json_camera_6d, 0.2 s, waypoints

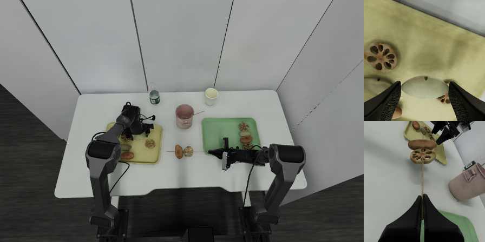R 142 150 1036, -88 -6 48, 1 -99 -10, 1. L -218 78 1094, -2 53 85, 97 -21 15, 68. Camera 1034, 2 -50 -86
{"right": {"position": [0.142, 0.150, 1.036], "rotation": [-0.481, 0.086, -0.873, 0.011, -0.995, -0.104], "gripper": 0.001}, "left": {"position": [-0.218, 0.078, 1.094], "rotation": [-0.261, -0.822, 0.507, 0.965, -0.213, 0.153], "gripper": 0.068}}

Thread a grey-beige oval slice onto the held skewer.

{"right": {"position": [0.141, 0.151, 1.036], "rotation": [-0.483, 0.090, -0.871, 0.015, -0.994, -0.111], "gripper": 0.000}, "left": {"position": [-0.201, 0.081, 1.067], "rotation": [0.104, -0.858, 0.503, 0.994, 0.104, -0.029], "gripper": 0.066}}
